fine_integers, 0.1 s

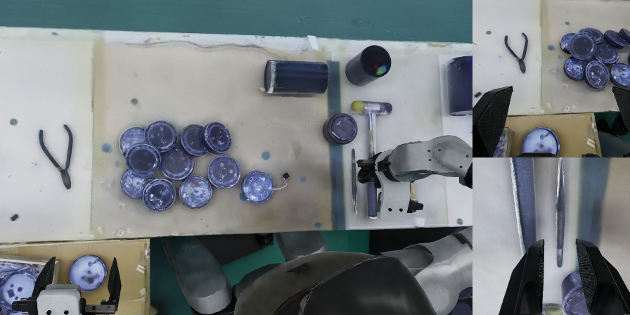R 108 -243 61, -11 3 -99, 37 93 -1, 24. L 161 276 181, 73 -34 -59, -38 -92 7, 82. Camera 212 137 863, 3 -18 -98, -35 -92 16
10826,-24276,6093,-5728,-29735,-207,2417,16136,27556,18093,25649,-4551,12836,8220

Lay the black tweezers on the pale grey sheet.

10546,-23900,6133,-5653,-29649,-342,2481,16136,27562,18097,25657,-4555,12837,8220
